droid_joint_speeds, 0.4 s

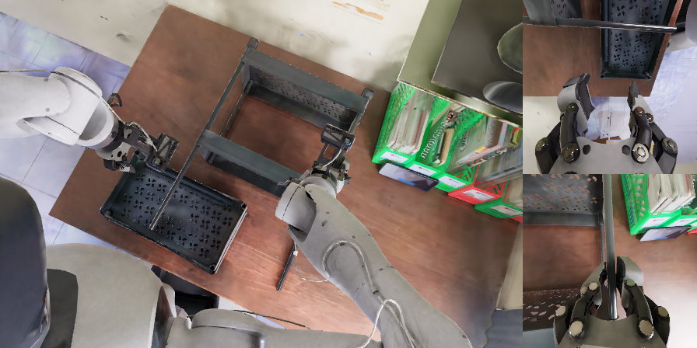R joints -102 21 82 -128 36 54 -6, 408 -437 198, 63 -34 -70, -34 -93 15, 13. L joints -37 -65 17 -105 -16 -30 -68, 328 18 308, -3 -14 -99, -97 26 0, 50. Camera 156 -277 1070, 22 3 -98, 14 -99 1

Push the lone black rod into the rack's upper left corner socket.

[0.05, 0.17, -0.15, -0.03, 0.24, -0.13, -0.22, 1.00, -0.07, -0.01, 0.07, 0.00, -0.02, -0.01, 0.06, 0.58]
